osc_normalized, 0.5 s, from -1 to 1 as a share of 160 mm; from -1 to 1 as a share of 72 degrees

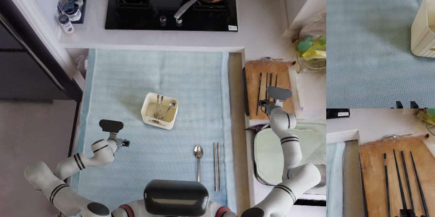R 547 -443 146, 57 -12 -81, -18 -98 1, 6. L 339 242 126, 34 -5 -94, -14 -99 0, 17. Camera 37 22 1385, 35 2 -94, 3 -100 -1

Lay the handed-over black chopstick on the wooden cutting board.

[0.024, -0.035, -0.225, 0.000, 0.000, 0.002, 1.00, 0.001, -0.002, 0.002, -0.002, 0.001, 0.001, 0.45]
